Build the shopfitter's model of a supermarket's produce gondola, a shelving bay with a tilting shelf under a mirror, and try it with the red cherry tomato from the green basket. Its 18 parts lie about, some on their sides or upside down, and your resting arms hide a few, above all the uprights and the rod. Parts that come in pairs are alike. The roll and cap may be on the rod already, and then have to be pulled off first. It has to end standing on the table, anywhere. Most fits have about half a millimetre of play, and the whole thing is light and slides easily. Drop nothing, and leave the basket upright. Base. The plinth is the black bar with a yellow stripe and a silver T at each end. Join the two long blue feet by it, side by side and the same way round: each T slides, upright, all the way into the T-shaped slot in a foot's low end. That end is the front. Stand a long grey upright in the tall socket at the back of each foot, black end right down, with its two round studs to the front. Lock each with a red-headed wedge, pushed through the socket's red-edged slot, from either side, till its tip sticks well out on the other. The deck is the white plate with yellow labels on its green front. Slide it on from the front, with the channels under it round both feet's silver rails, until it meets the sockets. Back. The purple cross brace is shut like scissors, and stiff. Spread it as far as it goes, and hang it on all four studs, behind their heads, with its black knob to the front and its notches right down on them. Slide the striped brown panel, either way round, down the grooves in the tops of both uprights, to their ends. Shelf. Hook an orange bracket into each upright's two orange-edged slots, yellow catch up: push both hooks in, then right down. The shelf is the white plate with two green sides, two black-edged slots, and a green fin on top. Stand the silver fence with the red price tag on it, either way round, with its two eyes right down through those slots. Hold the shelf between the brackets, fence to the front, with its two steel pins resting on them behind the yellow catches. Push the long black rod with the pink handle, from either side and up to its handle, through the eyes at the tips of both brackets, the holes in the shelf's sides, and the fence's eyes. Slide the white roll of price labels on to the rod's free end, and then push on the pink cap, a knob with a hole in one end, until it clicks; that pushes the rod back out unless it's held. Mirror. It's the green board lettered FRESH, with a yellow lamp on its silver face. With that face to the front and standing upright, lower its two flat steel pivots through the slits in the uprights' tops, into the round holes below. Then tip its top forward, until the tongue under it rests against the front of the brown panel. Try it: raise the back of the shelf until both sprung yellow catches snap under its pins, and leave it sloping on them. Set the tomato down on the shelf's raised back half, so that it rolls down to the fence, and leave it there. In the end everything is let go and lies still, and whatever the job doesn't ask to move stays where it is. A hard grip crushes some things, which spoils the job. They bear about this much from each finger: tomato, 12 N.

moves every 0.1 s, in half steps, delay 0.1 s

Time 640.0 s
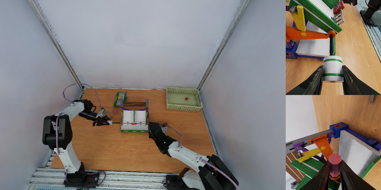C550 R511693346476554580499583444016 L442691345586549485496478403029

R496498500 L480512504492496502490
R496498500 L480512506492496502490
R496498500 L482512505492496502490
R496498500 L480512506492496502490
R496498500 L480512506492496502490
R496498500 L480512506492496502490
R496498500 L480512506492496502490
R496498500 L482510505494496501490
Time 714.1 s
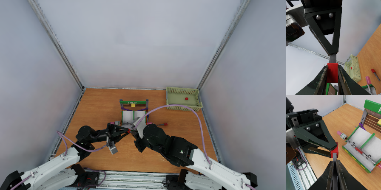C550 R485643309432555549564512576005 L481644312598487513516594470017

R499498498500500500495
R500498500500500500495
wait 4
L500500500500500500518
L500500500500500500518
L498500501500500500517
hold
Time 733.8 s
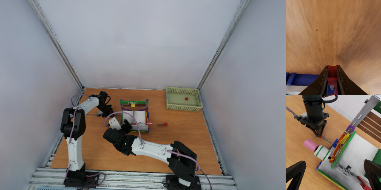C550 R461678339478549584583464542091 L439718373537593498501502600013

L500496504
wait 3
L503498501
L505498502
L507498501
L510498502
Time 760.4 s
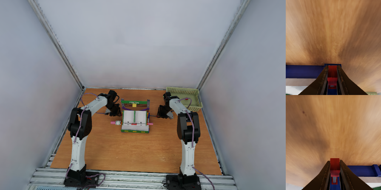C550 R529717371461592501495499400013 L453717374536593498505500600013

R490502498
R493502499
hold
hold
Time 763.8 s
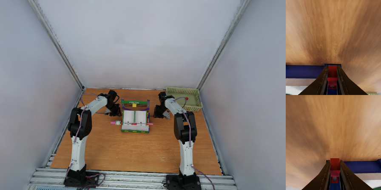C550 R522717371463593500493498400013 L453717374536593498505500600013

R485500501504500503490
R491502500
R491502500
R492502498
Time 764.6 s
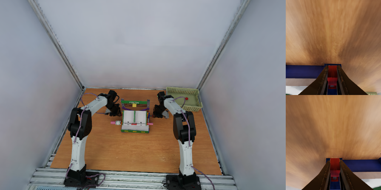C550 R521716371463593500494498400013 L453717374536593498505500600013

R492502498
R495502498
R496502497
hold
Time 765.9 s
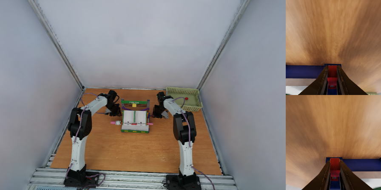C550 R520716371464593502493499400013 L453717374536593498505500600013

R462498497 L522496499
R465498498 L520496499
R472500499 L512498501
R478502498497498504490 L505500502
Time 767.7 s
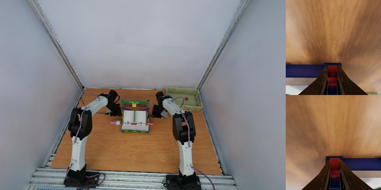C550 R519716371465594502493499400013 L454716374535594498505500600013

R490504498
R490504498
R490502498
R490502498
R490502498
R490502498
R490502498 L504500500
R492502498 L504500500
R493502499 L505500502
R493504499 L505500502
R493502499 L505500502
R493504499 L505500502
R492502498 L504500503
R493502499
R493504499
R495502498499498503528 L501500502499500498532
R495502498499498503528 L501500502500500500532
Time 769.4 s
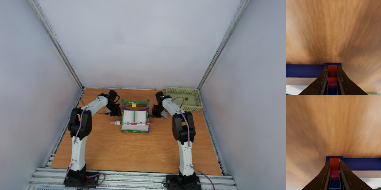C550 R518716371464593502494499400014 L454716374536593498505500600015

R497502499499500503525 L498500501500500500528
R523492506503504496500 L491506500501500506500
R533484512504506495500 L487510500500500509500
R533486512504506495500 L488510499500500509500
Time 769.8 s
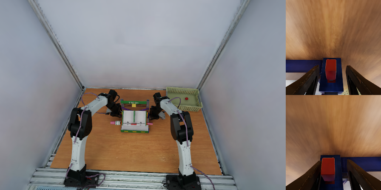C550 R514718370462592499497498400039 L455715374539592498506500600043

R533486512504506495500 L488510499500500509500
R532484513504506495500 L488508499499500507500
R533484512504506495500 L490506498
R531486511504506495500 L495504498
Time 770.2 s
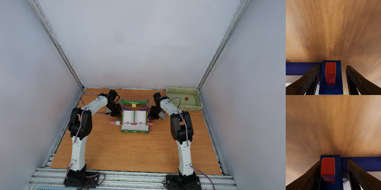C550 R514718370462592499497498400039 L454716374537593498506500600043

R527486508504504495500
R522486507504502495500
R511486503
R504486500
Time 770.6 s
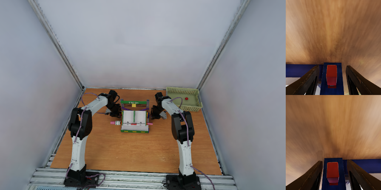C550 R517718371462593500494498400039 L453717374536593497506501600043

R502486499
R502490499
R503498496
R503504496
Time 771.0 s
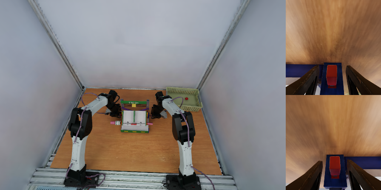C550 R517716372463593502494500400039 L453717374536593497506501600043

R501506497
R501504497
R499504498
R499504498
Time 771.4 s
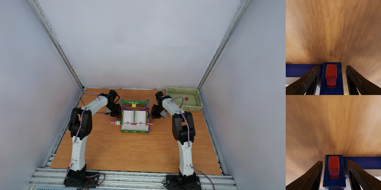C550 R517716371463593502494500400039 L454716374536593498506500600043

R498504501
R500504500
R500504500
hold
R516502500 L484496500
R532500501 L468494499
R546498501 L453490498
R555496498 L440488498
R540496494500500500460 L452488496498500501460
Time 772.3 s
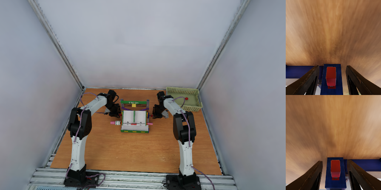C550 R521716372464593502494500400039 L451716375535593497506500600043

R520496491500498500460 L470488491500500500460
R503496489498496501477 L489488488500502500472
R496496488 L497488490
R495496487 L497488490
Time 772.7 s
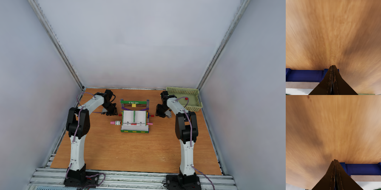C550 R526716373464593503493500400000 L446717375535594497506501600000

R495496491 L497488490
R489496492 L504488491
R480496493 L512486493
R474496494 L520486499
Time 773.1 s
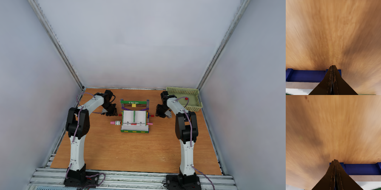C550 R526716372464593502494500400000 L446716374535594496506501600000

R470498495 L522492499
R473498496 L524492498
R477498499 L525492500
R479498502 L522492504
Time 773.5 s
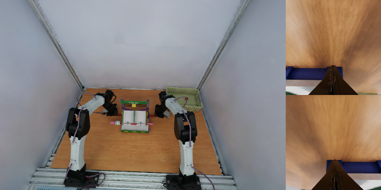C550 R523716371464593501496500400000 L448716373535594496507501600000

R477498503 L522492504
R480498504 L522492504
R480498504 L522492504
R486496503 L516492505
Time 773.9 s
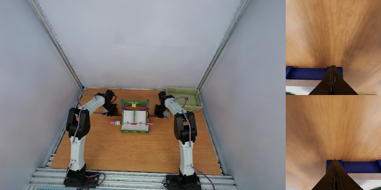C550 R523716371465594501495499400000 L448716373534594496506502600000

R493496504 L510492506
R496498505 L506492506
R502498504 L500492504
R506498503 L494492506
R511496503 L489492506
R510498502501502502540 L489492506503500496540
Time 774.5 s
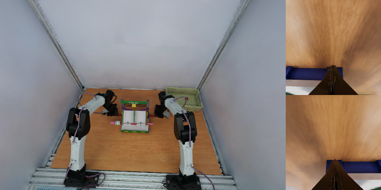C550 R523716371465594501495499400000 L448716373534594496506502600000

R507498501501502502540 L496492505503502496540
R504498500501502502532 L496492505503500496533
R504498500 L494492506
R505498502 L494492506
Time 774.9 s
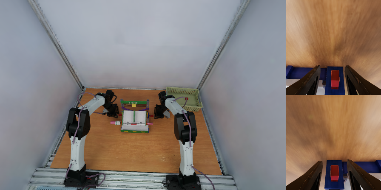C550 R523716371465594501496499400040 L448716373535594496507502600041

R505500502 L492492506
L492494506
L493496504
L493498504
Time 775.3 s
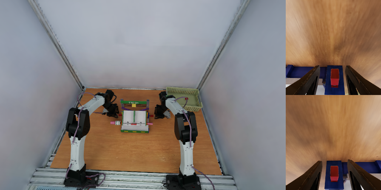C550 R524716371465594501495499400041 L448715374535593497507501600042

R495498503
R496498505
R497498504 L501504497
L501504497
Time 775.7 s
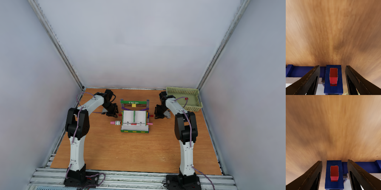C550 R524715371464593501495499400041 L447715374536593497506501600042

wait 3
R503490501 L497492499
R507478501 L493480499
R513462500 L487464500
R518448499 L481448503
R521442500 L481440508
R519440501 L484436508
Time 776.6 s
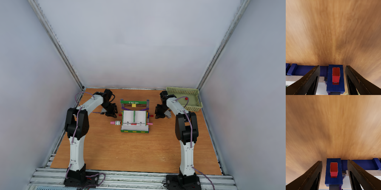C550 R526712371464593502494500400041 L445711373535593496506502600042

R523448506507490501500 L481434508509508504500
R531454511513482500500 L477432508516512509500
R555444523529466496509 L458400507531524524460
R575432535542452493509 L438370506544530540460
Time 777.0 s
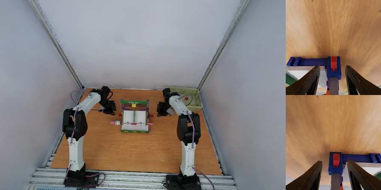C550 R530706372463593505500505400044 L443703374534594499510497599026

R592414541555438489506 L420340500554534555475
R603402545563430482500 L410326494557536565500
R607400538567424473500 L406328478555532573500
R608400533569420468500 L403338468550528577500
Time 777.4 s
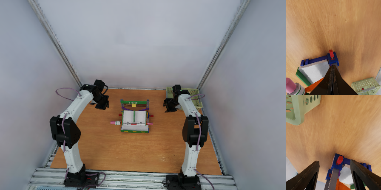C550 R546694378465592520526530408049 L432678372514596522528475593000

R610400527567418460500 L430362463550522576500
R614400527568418452500 L455378463551518570500
R614418534562422446500 L512418464561514554500
R610436541559426441500 L559450471570512537500
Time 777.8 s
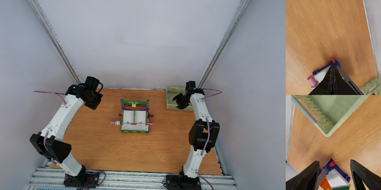C550 R564681381471588536560547435049 L426658363491589545548464580000

R608486574552438436500 L590472470580508518500
R609528605547446432500 L603470472590502499500
R614564632543456427500 L592468464597494478500
R621596646537462426500 L582464454597490461500
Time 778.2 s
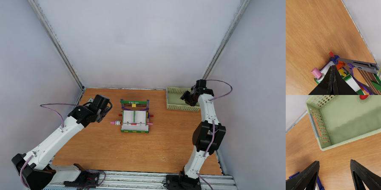C550 R578680390482585550585539465049 L442661349494571571562447558000

R627612643532468424500 L569466447589488446500
R632602636532472424500 L563462444579490435500
R616580619530480434500 L589448466553498433500
R595566606529486444500 L619434484530506437500
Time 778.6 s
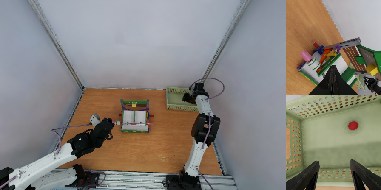C550 R590698403495584554596518480049 L451663336510547588552422535000

R563556584522492461500 L652432500510516447500
R545552571517496473500 L675450501497524461500
R533542557513500482500 L689474489492532472500
R525532548511502487500 L694492478491538480500
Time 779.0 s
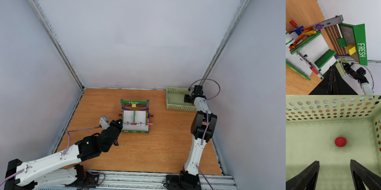C550 R598709412504580560599504487049 L471659334527540587540413528000

R522518536510502490500 L685510464492538486500
R521508532510502490500 L681520460494538489500
R520504528509502491500 L638554465507530505500
R516506526507502492500 L599580474519522519500
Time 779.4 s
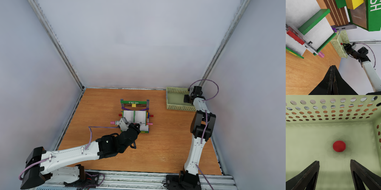C550 R599711414506579562599503487049 L499667328545547576546415525000

R515508524505504493500 L537608485537514539500
R517508523505504493500 L494630494550508555500
R515508519505504493500 L453632498557502565500
R510508510 L435616501563500566500
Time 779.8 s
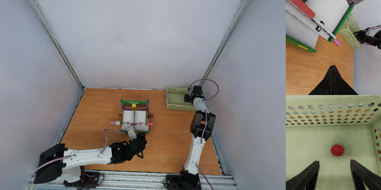C550 R600711416508578563599501487049 L501686323542549576566426511000

R505502504 L438588508563496555500
L447570515561494542500
L458544532553490522500
L464524542545490503500
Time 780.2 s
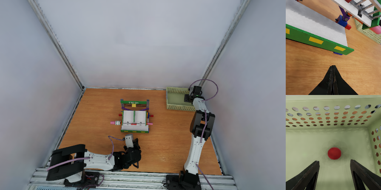C550 R602712417510576564599499485049 L489707322531543585587452493000

L474502553536490490500
L478490561527490483500
L489484556520490482500
L500484543517494484500
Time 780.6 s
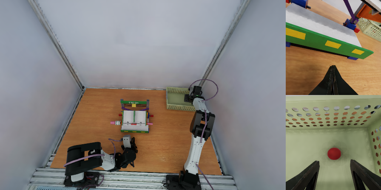C550 R602712417510576564599499485049 L483713329527532591589455489000

L508488523511498487500
L508492511507498492500
L506494508506498494500
L503496505504496495500
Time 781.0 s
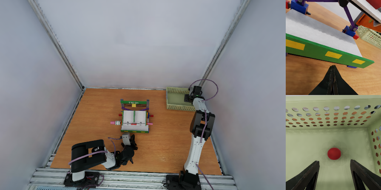C550 R602712417510576564599499485049 L483712331529529591587453487000

L503496505504496495500
L503498505504496495500
L501498506504496495500
L501498506
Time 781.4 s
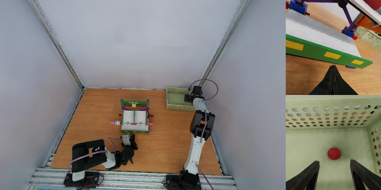C550 R602712417510576564599499485049 L484712332529528592587452487000

L500494504
L500492504
L500494504
L501496502
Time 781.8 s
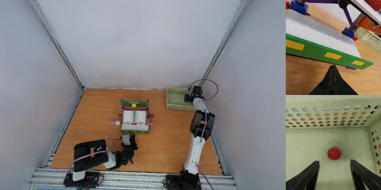C550 R602712417510576564599499485049 L484711332528526592586451487000

hold
hold
hold
hold
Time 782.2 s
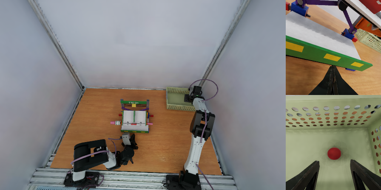C550 R602712417510576564599499485049 L484711332528525593586451488000

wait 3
L501502511
L502502524
L501502527
L502506521
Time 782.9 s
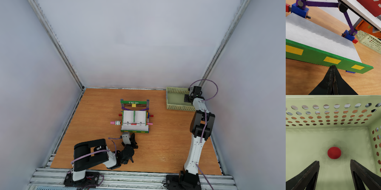C550 R602712417510577563599499485049 L483711334526525593586451489000

L507506512498506501500
L509504509498506501500
L510502510500506500500
L508500514
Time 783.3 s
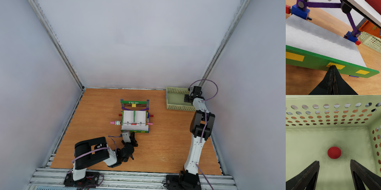C550 R602712417510577563599499485049 L483711337526526593587452489000

L508500514
L508500514
L507498512
L506498511
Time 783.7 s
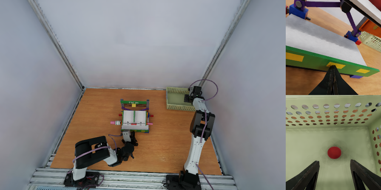C550 R602712417510577563599499485049 L483712338527526593587453488000

L504496500
L503496489
L502496483
L503496485
L499498482
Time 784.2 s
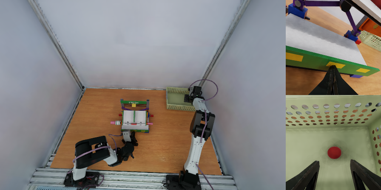C550 R602712417510577563599499485049 L483712338527526593588453488000

L499498478
L497498474
L496500471
L493500474
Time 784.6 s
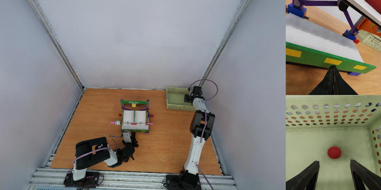C550 R602712417510577563599499485049 L484711335527525593587453487000

L490500481
L491498487
L490498490
L493498490
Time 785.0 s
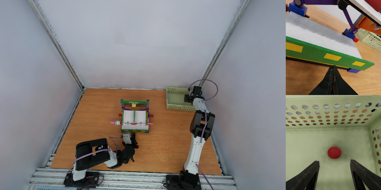C550 R602712417510577563599499485049 L484712334527525593587453488000

L493498490
L495498491
L497496495
hold
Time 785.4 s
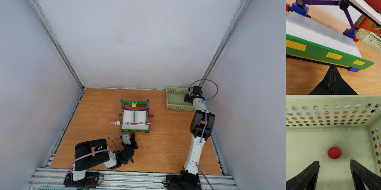C550 R602712417510577563599499485049 L483711333527525593587452488000

hold
hold
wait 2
R501514511500500500492
R503526519500500500492
